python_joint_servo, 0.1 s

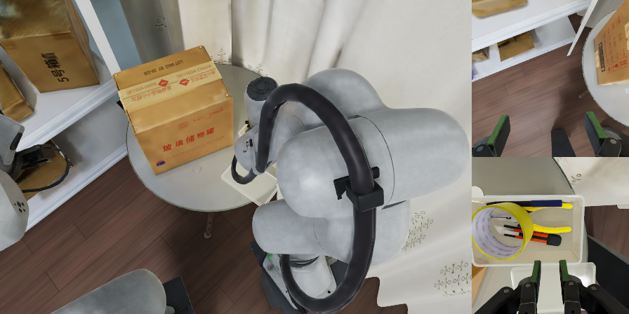R joints -15 -18 4 -174 -21 159 73, 308 -304 100, 5 -17 -98, -90 -44 3, 28. L joints 5 -62 5 -161 1 127 10, 349 276 395, 47 0 -88, -1 -100 -1, 91. Camera -119 5 1055, 41 -19 -89, -42 -91 0
right.servo_j([-0.267, -0.321, 0.063, -3.032, -0.370, 2.773, 1.281])
right.gripper.move(0.028)
left.servo_j([0.080, -1.088, 0.089, -2.815, 0.017, 2.216, 0.177])
left.gripper.move(0.091)

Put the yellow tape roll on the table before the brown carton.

right.servo_j([-0.352, -0.271, 0.163, -2.982, -0.400, 2.763, 1.566])
